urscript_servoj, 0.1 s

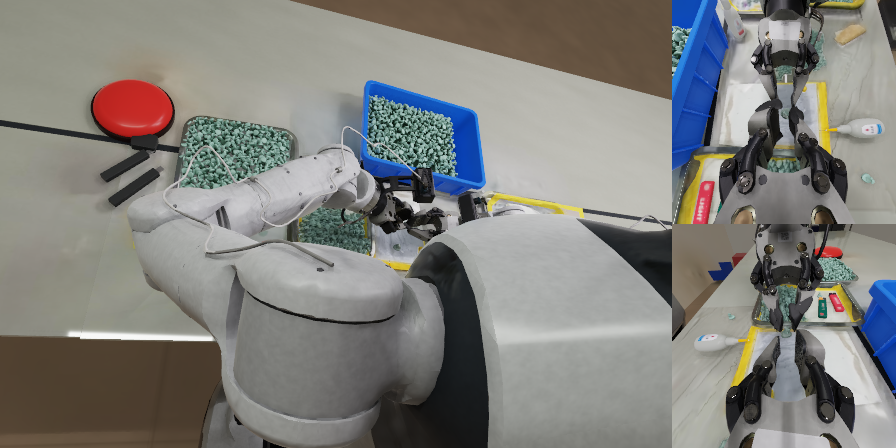R joints -42 -44 6 -66 -75 -42 -51, 346 -94 62, 0 99 -16, 100 0 1, 19. L joints 46 -63 -21 -85 56 -36 -17, 345 -70 74, 0 -83 -56, -100 0 0, 9. Camera -63 317 802, 45 -27 -85, -2 -96 29
servoj([-0.7343, -0.7603, 0.1022, -1.1599, -1.3071, -0.7314, -0.8820]) # right
rq_move(214) # right
servoj([0.7956, -1.0957, -0.3620, -1.4906, 0.9813, -0.6205, -0.3050]) # left
rq_move(236) # left

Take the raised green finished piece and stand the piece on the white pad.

servoj([-0.7344, -0.7660, 0.1018, -1.1632, -1.3020, -0.7396, -0.8729]) # right
rq_move(228) # right
rq_move(244) # left
